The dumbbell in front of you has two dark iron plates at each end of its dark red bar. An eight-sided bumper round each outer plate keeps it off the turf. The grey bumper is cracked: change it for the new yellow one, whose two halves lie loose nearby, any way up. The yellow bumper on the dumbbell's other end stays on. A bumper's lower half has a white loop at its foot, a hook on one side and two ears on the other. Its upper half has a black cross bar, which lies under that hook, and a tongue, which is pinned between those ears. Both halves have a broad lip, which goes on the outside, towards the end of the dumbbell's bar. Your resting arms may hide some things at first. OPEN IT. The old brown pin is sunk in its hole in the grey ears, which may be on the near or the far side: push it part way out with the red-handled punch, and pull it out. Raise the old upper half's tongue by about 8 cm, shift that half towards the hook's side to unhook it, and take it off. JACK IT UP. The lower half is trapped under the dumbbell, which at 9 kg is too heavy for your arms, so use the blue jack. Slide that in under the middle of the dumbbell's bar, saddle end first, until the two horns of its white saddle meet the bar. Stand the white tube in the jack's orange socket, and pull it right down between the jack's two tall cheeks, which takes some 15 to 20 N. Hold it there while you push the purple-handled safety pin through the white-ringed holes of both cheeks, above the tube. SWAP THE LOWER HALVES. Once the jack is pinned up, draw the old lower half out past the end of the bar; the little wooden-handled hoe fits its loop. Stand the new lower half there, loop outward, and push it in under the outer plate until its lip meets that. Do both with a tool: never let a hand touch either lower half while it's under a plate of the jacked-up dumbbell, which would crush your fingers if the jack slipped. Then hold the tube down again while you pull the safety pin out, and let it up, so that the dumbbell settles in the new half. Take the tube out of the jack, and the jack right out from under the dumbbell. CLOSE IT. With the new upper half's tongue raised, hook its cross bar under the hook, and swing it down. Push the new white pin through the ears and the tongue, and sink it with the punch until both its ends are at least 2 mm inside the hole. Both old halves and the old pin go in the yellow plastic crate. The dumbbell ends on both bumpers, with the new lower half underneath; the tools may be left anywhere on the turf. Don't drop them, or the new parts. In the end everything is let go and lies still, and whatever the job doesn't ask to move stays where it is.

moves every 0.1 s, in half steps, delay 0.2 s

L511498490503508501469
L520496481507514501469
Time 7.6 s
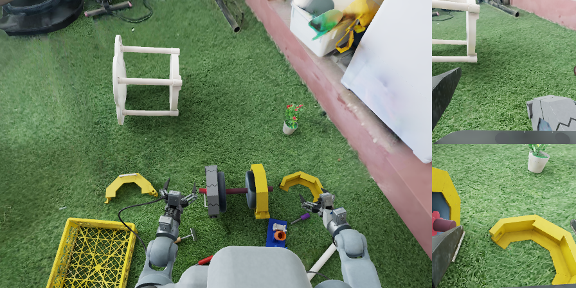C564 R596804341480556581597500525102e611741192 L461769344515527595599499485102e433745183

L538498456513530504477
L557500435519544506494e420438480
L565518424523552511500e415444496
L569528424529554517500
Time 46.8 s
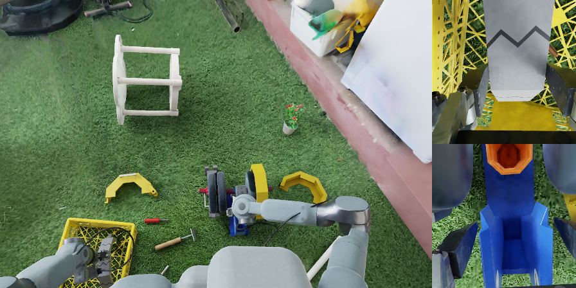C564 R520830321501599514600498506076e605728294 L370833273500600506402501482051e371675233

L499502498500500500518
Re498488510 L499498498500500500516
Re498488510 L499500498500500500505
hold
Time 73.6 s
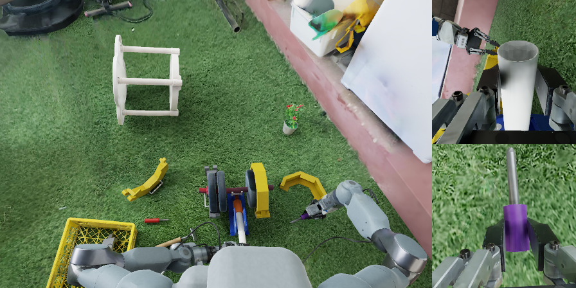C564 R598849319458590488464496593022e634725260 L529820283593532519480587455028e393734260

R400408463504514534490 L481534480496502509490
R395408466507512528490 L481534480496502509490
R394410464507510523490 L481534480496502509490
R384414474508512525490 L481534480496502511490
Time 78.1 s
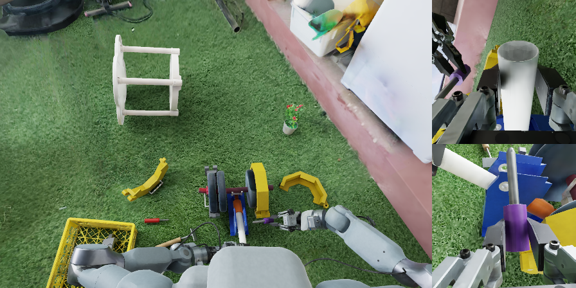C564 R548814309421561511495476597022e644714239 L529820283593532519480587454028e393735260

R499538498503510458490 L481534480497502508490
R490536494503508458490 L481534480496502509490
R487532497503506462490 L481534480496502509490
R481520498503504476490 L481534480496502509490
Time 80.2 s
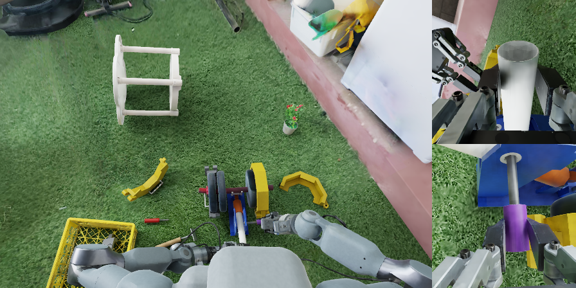C564 R542825310454587520495475597022e640722243 L529820283593531519480587455028e393735260

R488500499 L481534480498502510490
R477500498 L481534480498502510490
R465500498 L481534480496502509490
R462500499 L481534480496502509490
R461498498 L481534480496502509490
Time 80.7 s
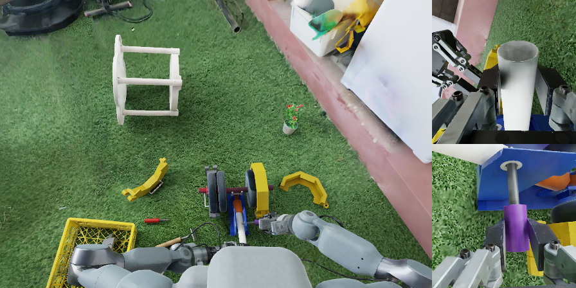C564 R539825309455587521495474597022e638724243 L529820283593531519480587455028e393735260

R461498498 L481534480496504509490
R470498498 L481534480496504509490
R478498500 L481534480498502510490
R479498499 L481534480498502510490
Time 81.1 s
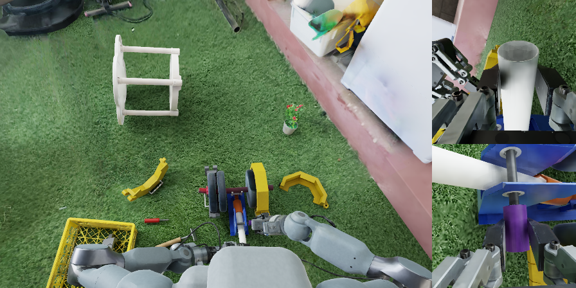C564 R532826309455587521495475597022e636729245 L529820283593531519480587454028e393735260

R479498499 L481534480496502509490
R479496499 L481534480496502509490
R479496499 L481534480496502509490
R481496498 L481534480497502508490
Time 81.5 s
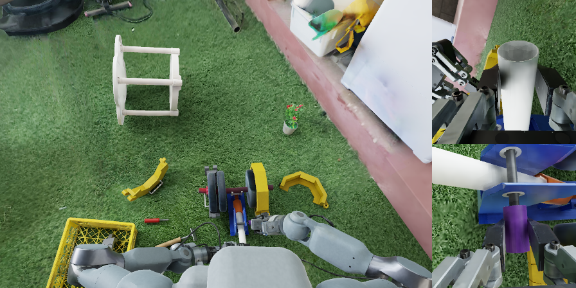C564 R532826309456588520495475597022e635729246 L529820283593532519480587455028e393735260

R481496498 L481534480497502508490
R481496498 L481534480496502509490
R482496500 L481534480496502509490
R482496500 L481534480496502509490
R490494498501500502490 L481534480496502511490
R499494498500500500490 L481534480498502510490
R502494499500502500490 L481534480497504508490
R506494499 L479534481496504509490
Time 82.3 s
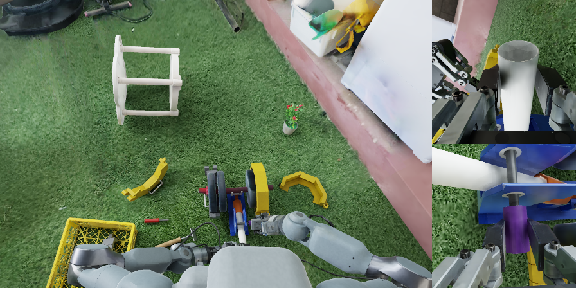C564 R532826309457588521495475597022e635729246 L529820283593532520480587454028e393735260

R495494498 L479534481496502509490
R483496497 L481534480496502511490
R479496497 L481534480498502510490
R479494497 L479534481497502508490
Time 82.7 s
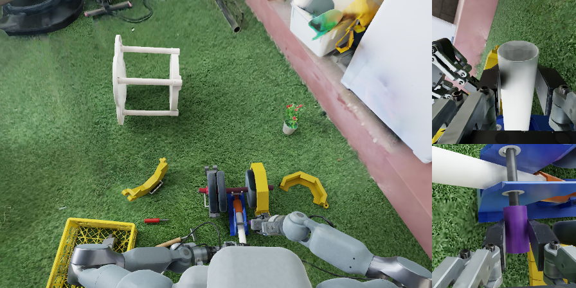C564 R532826309457588521496475597022e635729245 L529820283593531519480587454028e393735260

R487494497 L479534481496502509490
R492494497 L481534480496502509490
R493496499 L481534480496502509490
R493496499 L481534480496502509490
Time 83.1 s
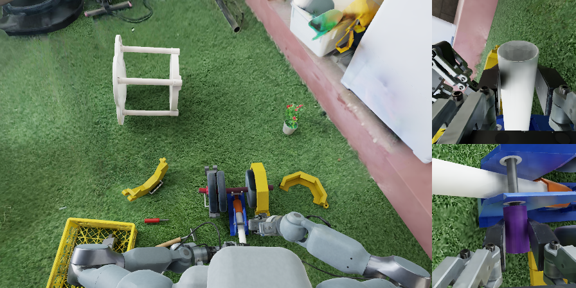C564 R530826309457588521496475597022e634731246 L529820283593531519480587455028e393735260

R493494499 L481534480496502509490
R495494498 L481534480497502508490
R495496498 L481534480498502510490
R495496498 L481534480496502511490
R495494498 L483524484495502507490
R495494498 L483514488492502506490
R495496498 L487504496491502505490
R495496498 L490494498492502502490
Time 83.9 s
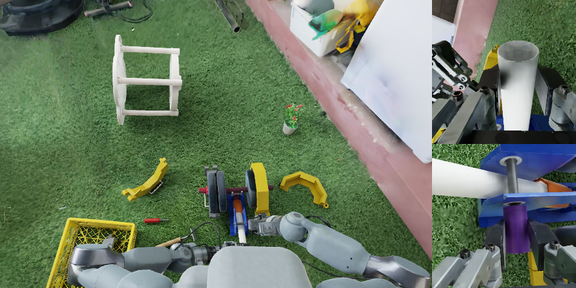C564 R530826309457588521496475597022e634731246 L529820283593532519480586454028e393734260

R495496498 L492496497494502501490
R495496498 L493498495
R495496498 L494506492
R495496498 L494506492
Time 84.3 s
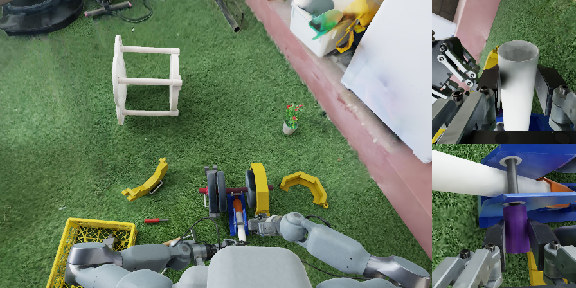C564 R530826309457588521496475597022e634731246 L529817284593532518481584450028e392733260

R495496498 L494506492
R495496498 L494506492
R495496498 L494506492
R496496500 L494506492
R496496500 L494506492
R496498500 L494506492
R496498500500500500518 L494506492498500501524
R496496500500500500518 L494506492498500501524
R503488496500500500516 L494506492498500501521
R519486493498500496505 L495504498501500502506
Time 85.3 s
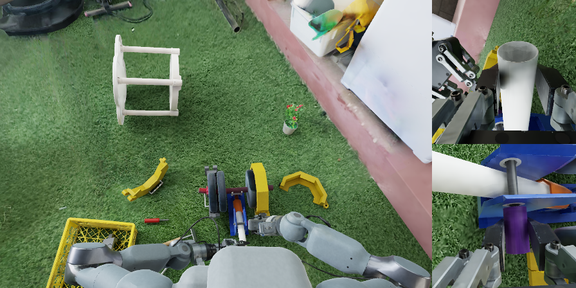C564 R529825309457588521496474597029e634730246 L529817284593532517480584449038e391732260

R531470486 L479498497
R535456485 L466492495
R529466487 L439482491498498501500
R520480490 L421472486496498502500
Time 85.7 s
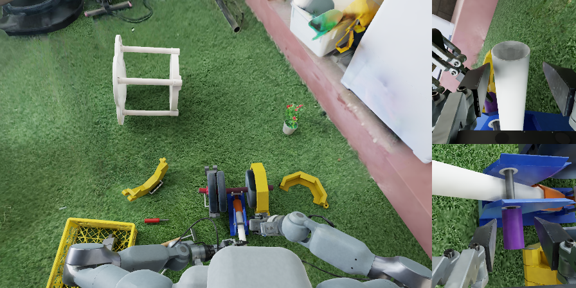C564 R531818308456587521495474596039e636727245 L526817283593533517480584449051e390730259

R515496490 L394490493482480509519
R515506495e501502488 L386506504468464516519
R512510496e499506489 L376516503460458518513
R508510494 L372514504457458517500
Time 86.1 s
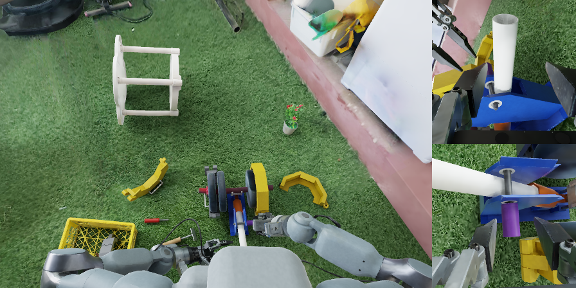C564 R533813307456587522495473596039e639723244 L507815283589539523481578440062e381718254

R508510494 L369516506454460516500
R510510493 L370514510455462514500e477420463
R510510493 L369516512458464510500e482428469
R510510493 L367516512460468509500
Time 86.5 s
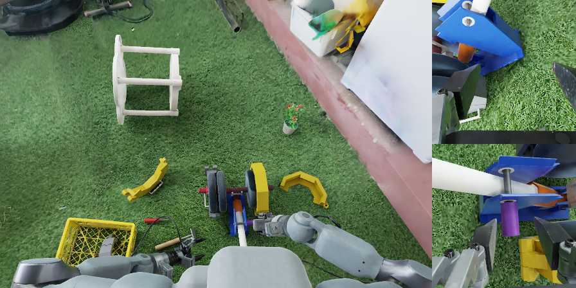C564 R533813307456587522495474596039e639724243 L480820284574559532496551414069e374701247

R511512495 L362522512463472507500
R511512495 L360520520469474505500
R509508495 L377520518475478504500
R507508496 L392518517481484503500
